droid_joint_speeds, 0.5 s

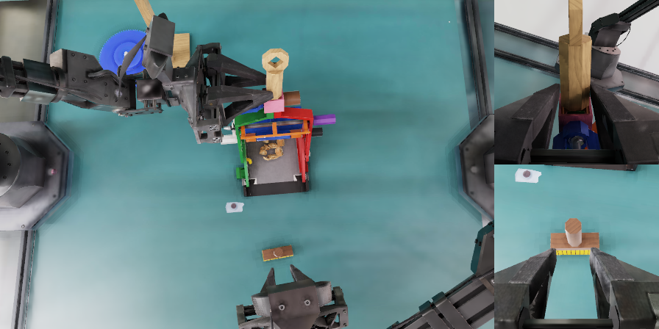R joints 39 41 -21 -38 94 123, -174 -31 98, 70 13 -70, 18 -98 -1, 25. L joints 17 7 47 20 -55 -28, 86 -6 221, 4 -100 2, -95 -4 31, 21. Camera -156 -7 792, 22 4 -97, 0 -100 -5

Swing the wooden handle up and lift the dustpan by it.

[0.00, 0.00, 0.00, 0.00, 0.00, 0.00, 0.65, -0.10, -0.23, -0.06, -0.03, 0.32, 0.21, 1.00]
